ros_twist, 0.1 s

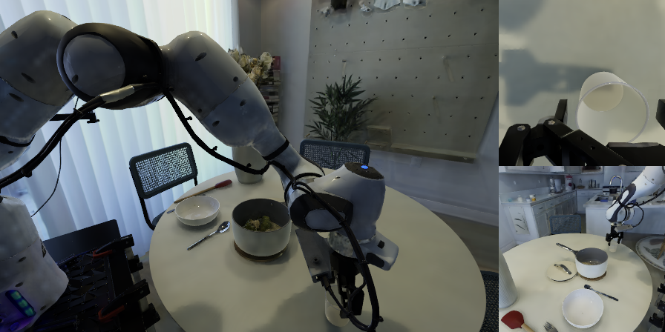R 586 -364 60, -2 2 -100, 53 85 1, 83. Camera 188 -584 584, 52 76 -39, 82 -57 -2

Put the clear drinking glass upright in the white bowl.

twist: {linear: {x: 0.000, y: 0.000, z: 0.000}, angular: {x: 0.00, y: 0.00, z: 0.00}}
gripper: {position: 0.067}
